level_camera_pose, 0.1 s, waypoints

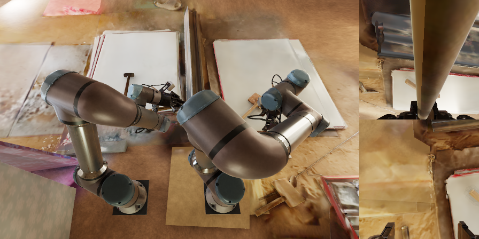R 406 833 463, -9 99 -7, 9 8 99, 82. L 5 862 605, 79 59 17, -20 0 98, 19. Camera 1069, -2 86 51, 100 2 0
R601708366491599493509508599082 L501716401579559517480500598019

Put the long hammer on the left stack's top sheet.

R623717347491599493509508599083 L477718416572560535457500590000
